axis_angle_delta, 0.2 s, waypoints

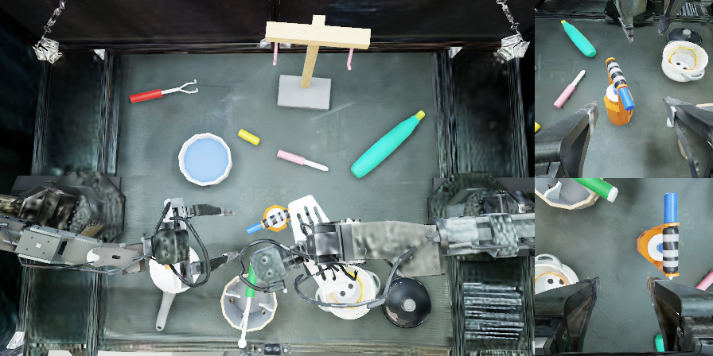R -50 -53 201, -9 23 -97, 93 37 0, 44. L -36 80 204, 13 -89 -44, -99 -16 2, 65. Camera -3 -5 843, 11 3 -99, 1 -100 -3

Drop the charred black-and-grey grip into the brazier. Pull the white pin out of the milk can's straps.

right position: 2.3 1.4 1.1; rotation: 0.86 0.45 0.22 2.4; gripper: 4.5
left position: -0.6 0.0 -0.8; rotation: 0.18 -0.01 0.98 5.5; gripper: 6.5
